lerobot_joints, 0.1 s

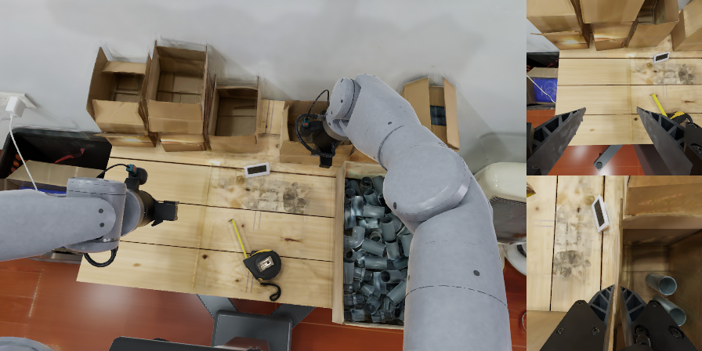R joints -17 -80 -44 -31 54 3 51, 507 -113 67, -1 24 -97, 100 3 -1, 4. L joints -5 -18 43 -134 -127 11 56, 291 216 186, 31 0 -95, 1 -100 0, 78. Camera 105 -31 942, 35 4 -94, 11 -99 0
{"right_j1.pos": -16.5, "right_j2.pos": -79.5, "right_j3.pos": -43.5, "right_j4.pos": -31.4, "right_j5.pos": 54.1, "right_j6.pos": 2.9, "right_j7.pos": 51.4, "right_grip.pos": 5, "left_j1.pos": -5.3, "left_j2.pos": -17.6, "left_j3.pos": 42.7, "left_j4.pos": -133.8, "left_j5.pos": -126.7, "left_j6.pos": 10.5, "left_j7.pos": 56.0, "left_grip.pos": 99}

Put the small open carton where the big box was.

{"right_j1.pos": -14.6, "right_j2.pos": -78.2, "right_j3.pos": -43.5, "right_j4.pos": -34.8, "right_j5.pos": 54.1, "right_j6.pos": 4.1, "right_j7.pos": 50.8, "right_grip.pos": 0, "left_j1.pos": -5.3, "left_j2.pos": -17.6, "left_j3.pos": 42.7, "left_j4.pos": -133.8, "left_j5.pos": -126.7, "left_j6.pos": 10.5, "left_j7.pos": 56.0, "left_grip.pos": 100}
